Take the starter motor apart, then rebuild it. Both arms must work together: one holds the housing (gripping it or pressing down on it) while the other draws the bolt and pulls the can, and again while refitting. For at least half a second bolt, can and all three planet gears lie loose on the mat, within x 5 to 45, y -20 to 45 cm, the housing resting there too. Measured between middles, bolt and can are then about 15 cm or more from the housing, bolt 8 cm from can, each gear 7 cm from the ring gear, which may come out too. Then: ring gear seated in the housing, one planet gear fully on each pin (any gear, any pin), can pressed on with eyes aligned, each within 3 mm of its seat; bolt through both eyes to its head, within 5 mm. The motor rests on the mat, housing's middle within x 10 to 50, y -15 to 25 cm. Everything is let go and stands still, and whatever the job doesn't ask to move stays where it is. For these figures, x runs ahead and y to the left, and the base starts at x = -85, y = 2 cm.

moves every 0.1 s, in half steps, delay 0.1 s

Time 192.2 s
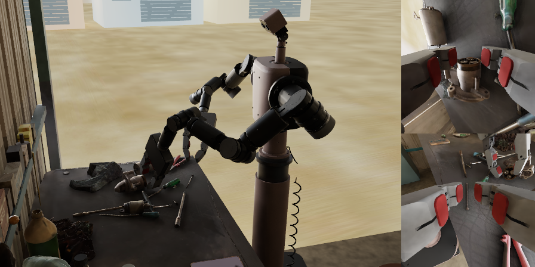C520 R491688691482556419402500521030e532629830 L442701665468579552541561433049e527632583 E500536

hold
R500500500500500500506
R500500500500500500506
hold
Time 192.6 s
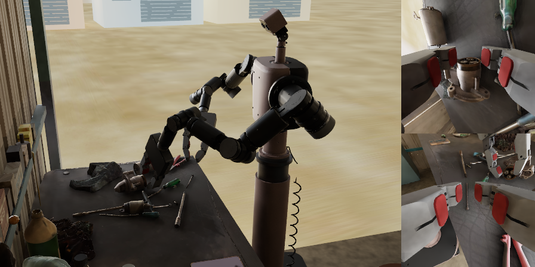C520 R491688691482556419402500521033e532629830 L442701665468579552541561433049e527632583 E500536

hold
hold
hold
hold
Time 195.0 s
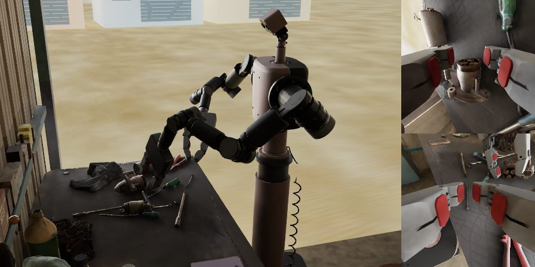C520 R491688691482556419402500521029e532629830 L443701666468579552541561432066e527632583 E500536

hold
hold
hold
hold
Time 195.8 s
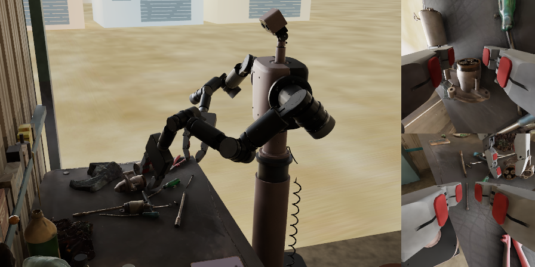C520 R491688691482556419402500521033e532629830 L443701665468579552541561432066e527632583 E500536

L492500497500490500500
L494502495500494500500
L494500497
R502500500500500500507 L496500500500498500480
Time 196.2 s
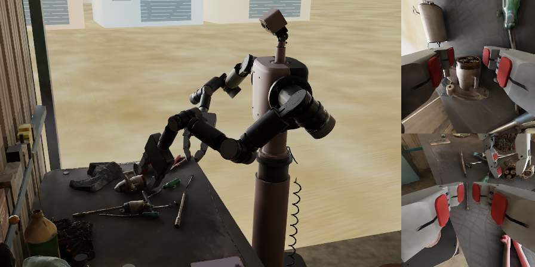C520 R491688691482556419402500521026e532629830 L441701665466579551544561435066e528633583 E500536

R500500500500500500506 L500500500500498500480
hold
L500502500500500500505
hold
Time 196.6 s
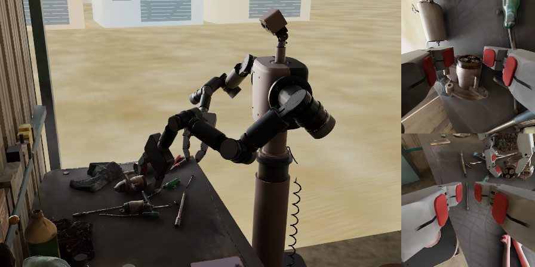C520 R491688691482556419402499521030e532629830 L441701665466579551545561435047e528633583 E500536

hold
R500500500500500500505 L500500500500500500506
R500500500500500500506
hold
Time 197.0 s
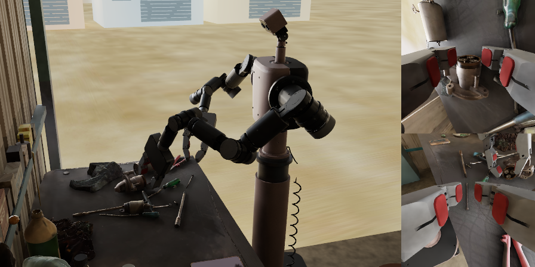C520 R491688691482556419402499521033e532629830 L441701665465579551545561435046e528633583 E500536

hold
hold
hold
R500500500500500500505
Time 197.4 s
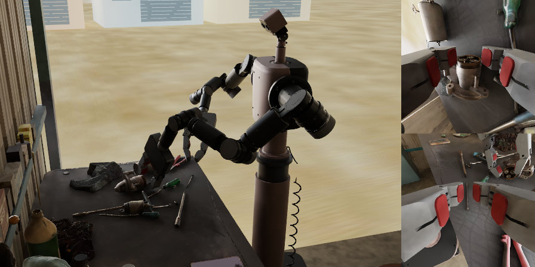C520 R491688691482556419402499521025e532629830 L441701665465579551545561435046e528633583 E500536

R500500500500500500506
hold
hold
hold
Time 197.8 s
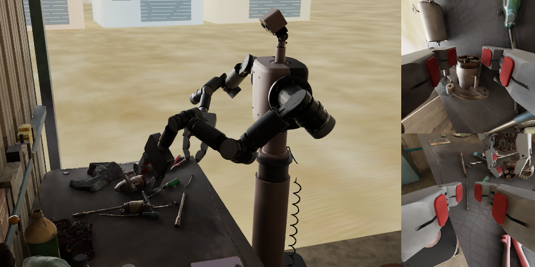C520 R491688691482556419402499521030e532629830 L441701665465579551545561435046e528633583 E500536

hold
R500502502500500500505
R500500500500500500506
hold
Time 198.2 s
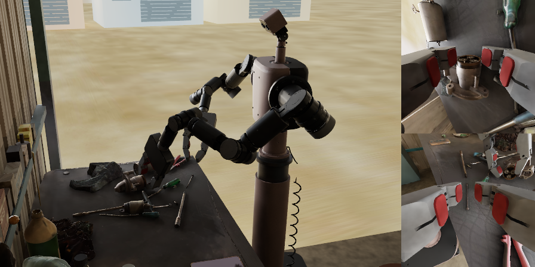C520 R491688691482556419402499521033e532629830 L441701665465579551545561435046e528633583 E500536

hold
hold
hold
R500500500500500500505
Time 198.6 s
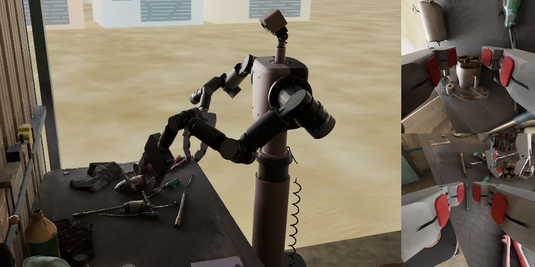C520 R491688691482556419402499521025e532629830 L441701665465579551545561435046e528633583 E500536

R500500500500500500506
R500500500500500500505
hold
hold
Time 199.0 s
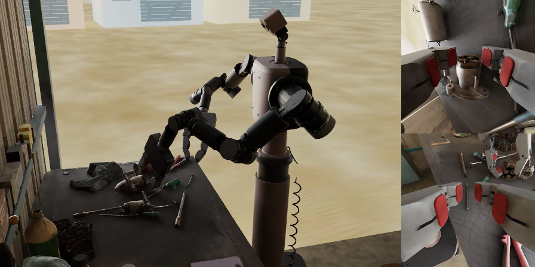C520 R491688691482556419402499521030e532629830 L441701665465579551545561435046e528633583 E500536

hold
R500502500500500500505
R500500500500500500506
hold
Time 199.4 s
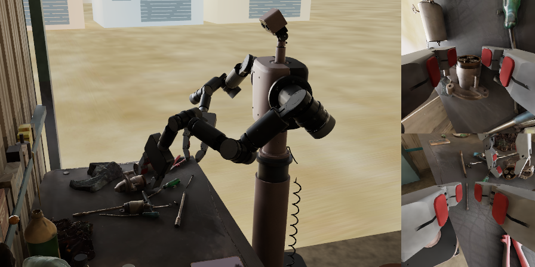C520 R491688691482556419402499521033e532629830 L441701665465579551545561435046e528633583 E500536

hold
hold
hold
hold
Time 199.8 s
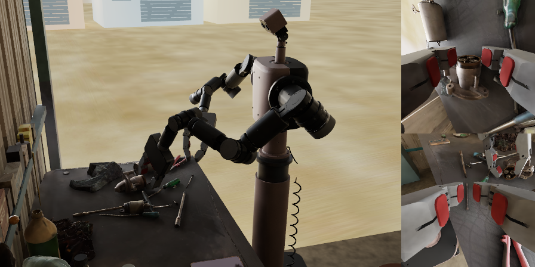C520 R491688691482556419402499521025e532629830 L441701665465579551545561435046e528633583 E500536

R500502500500500500506
hold
hold
hold
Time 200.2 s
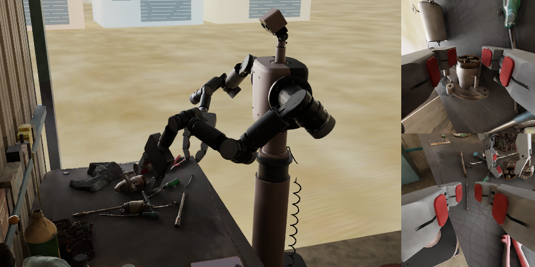C520 R491688691482556419402499521033e532629830 L441701665465579551545561435046e528633583 E500536

hold
hold
R500500500500500500505
R500500500500500500506 L498500502500494500500
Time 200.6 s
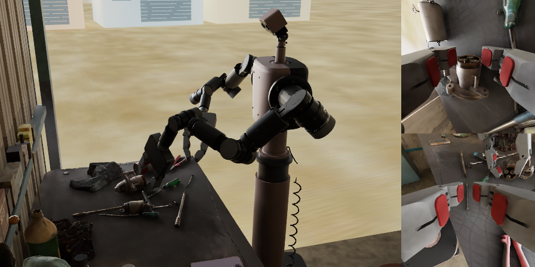C520 R491688691482556419402499521025e532629830 L441701665465579551545561435046e528633583 E500536

L495500506500488500500
L497500508500486500500
L497502506500486500500
L497502506502486500500
